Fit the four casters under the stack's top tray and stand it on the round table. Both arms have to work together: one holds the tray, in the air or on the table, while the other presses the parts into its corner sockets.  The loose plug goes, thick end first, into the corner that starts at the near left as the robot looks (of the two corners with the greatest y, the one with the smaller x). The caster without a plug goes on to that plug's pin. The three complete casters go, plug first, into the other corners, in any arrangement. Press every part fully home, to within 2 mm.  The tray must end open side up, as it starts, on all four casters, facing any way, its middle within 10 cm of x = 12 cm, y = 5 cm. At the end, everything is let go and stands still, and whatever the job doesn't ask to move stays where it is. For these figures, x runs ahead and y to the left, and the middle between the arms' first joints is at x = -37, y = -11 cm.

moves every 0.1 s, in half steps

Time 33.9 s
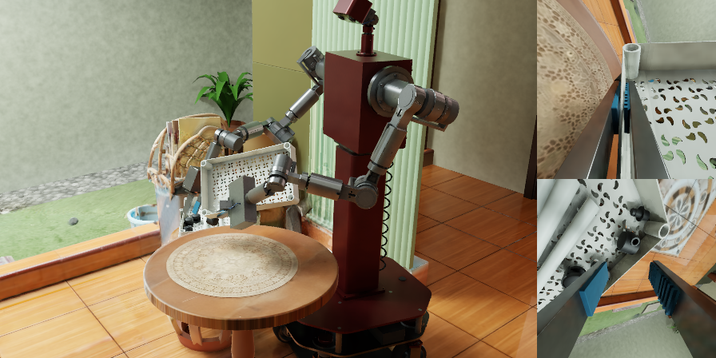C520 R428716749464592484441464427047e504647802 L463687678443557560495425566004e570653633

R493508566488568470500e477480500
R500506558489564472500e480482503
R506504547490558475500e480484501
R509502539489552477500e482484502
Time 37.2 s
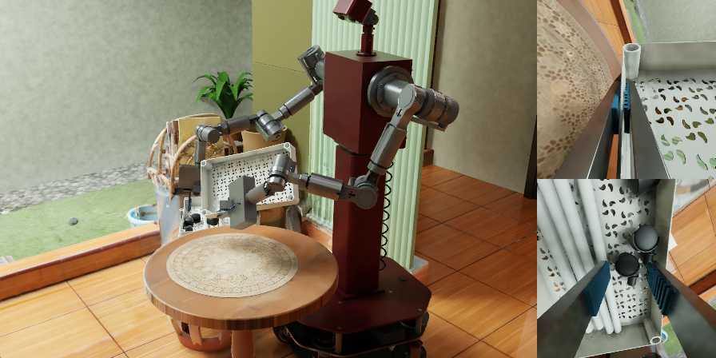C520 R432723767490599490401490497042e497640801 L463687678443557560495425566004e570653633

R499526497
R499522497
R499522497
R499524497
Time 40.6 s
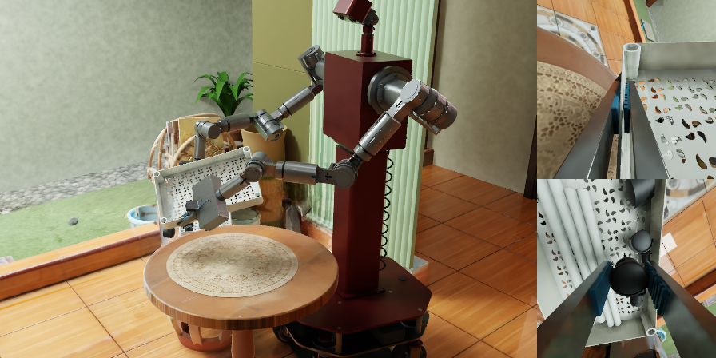C520 R432717766490599490401490497036e496640802 L431684658425561523476442578004e553638637

L417436466475486521497e458446515
L432438482478494520497e467452514
L450444492483498517497e474462512
L473466499490500509497e487478506
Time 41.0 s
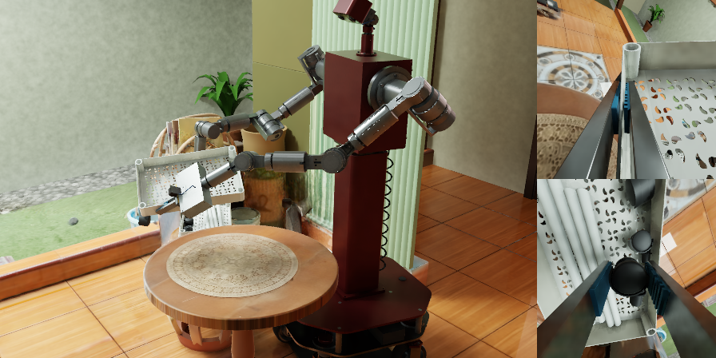C520 R432717766490599490401490497036e496640802 L418672655416553511479450584004e546629640

L491488501e495492502
hold
hold
hold
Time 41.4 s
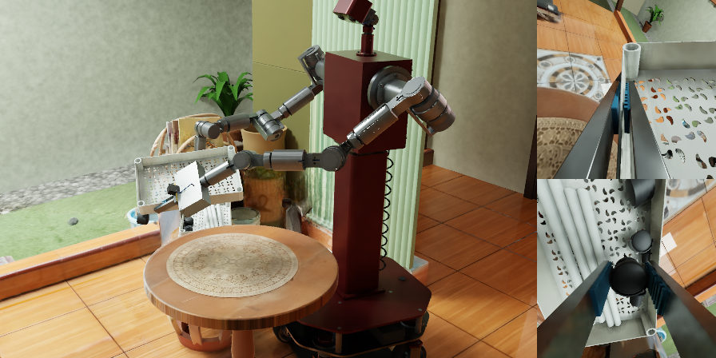C520 R432717766490599490401490497036e496640802 L417672655416553511480451585004e546628640

hold
R498500499501494503490e500500500
R496498494508482507490e504502495
R493494485516466514490e507504486
R489488472522450521490e511506481
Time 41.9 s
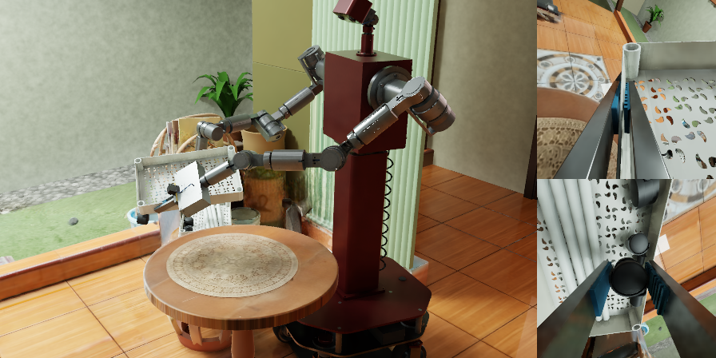C520 R430716764484599496404483477036e497640800 L417672655416553511480451585004e546628640

R488482457527438527490e515508476
R490474439531426531490e519508471
R497466420537416533490e520508467
R506456396540410536490e524508464
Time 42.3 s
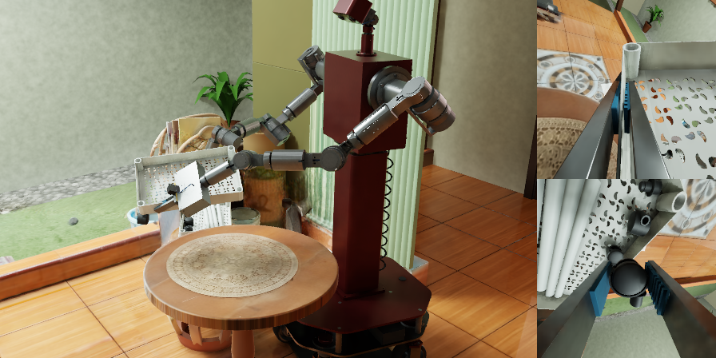C520 R428709750460591505440478423036e501642793 L417672655416553511480451585004e546628640

R518448375541404540490e528508463
R537440358541402540490e531510462
R558436347542404543490e531508460
R581434342539408544490e533506463
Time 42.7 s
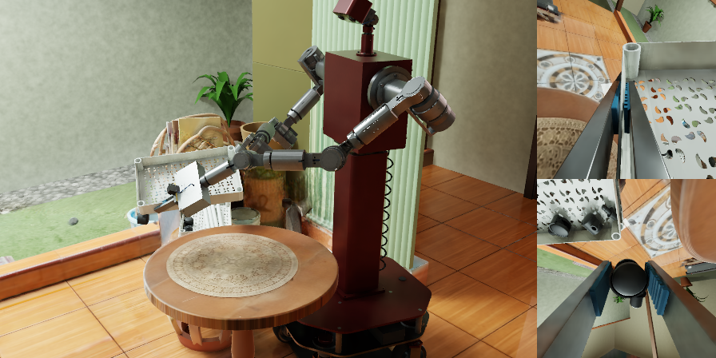C520 R437695718433574491514501401036e507644785 L417672655416553511480451585004e546628640

R599434344535412545490e533506467
R612438356529420543490e532506469
R617442372526430539490e530504470
R614448390521440537490e527502473
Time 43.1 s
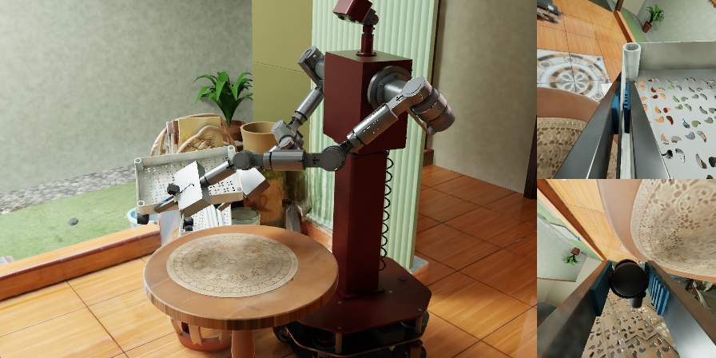C520 R461682688425556464560534428036e514645779 L417672655416553511480451585004e546628640

R603456414516450531490e522502480
R579468441511466523490e516502486
R546482468506480513490e509500493
R517494489503492503490e503500499
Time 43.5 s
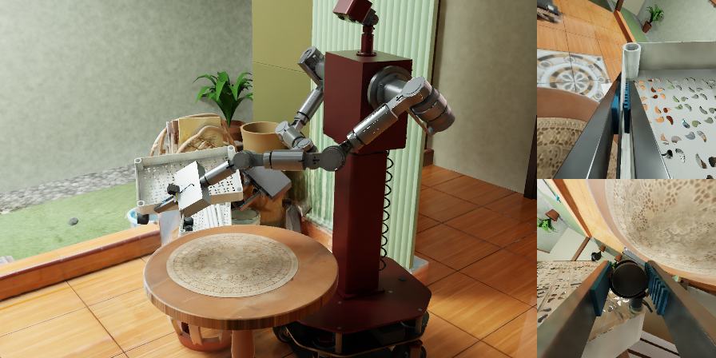C520 R475676676428548451569548446036e517645776 L417672655416553511480451585004e546628640

hold
hold
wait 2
R501502498501502498490
R499504496501504496490
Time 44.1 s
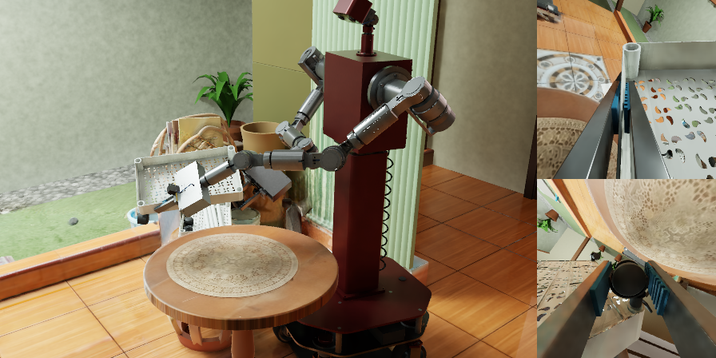C520 R475676676428549451569548446036e517645775 L417672655416553511480451585004e546628640

R498504493504502495490
R498502493504502495490
R501500498
R502502501e491492497
